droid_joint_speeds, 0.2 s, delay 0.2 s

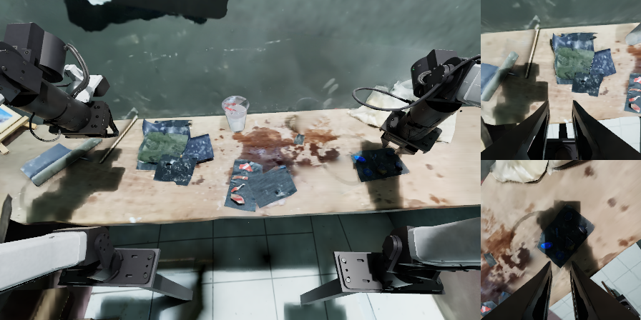R joints -10 79 56 -53 5 30, 274 -372 108, 23 -12 -97, -64 -76 -5, 29. L joints 3 65 62 -64 2 3, 251 319 191, 40 -1 -91, -1 -100 1, 34. Camera -90 -9 559, 58 4 -81, 2 -100 -3

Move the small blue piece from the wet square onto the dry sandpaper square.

[0.05, -0.03, 0.03, -0.08, 0.02, 0.08, 0.70, 0.00, 0.00, 0.00, 0.00, 0.00, 0.00, 0.65]
